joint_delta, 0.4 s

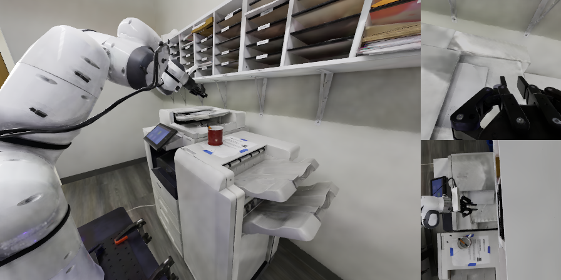R joints 5 34 34 -69 -73 127 -122, 809 310 257, 81 -19 -55, -9 -98 20, 26. Camera 82 -395 289, 70 63 -33, 67 -75 0

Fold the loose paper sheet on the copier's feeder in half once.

R503505498507499501502501
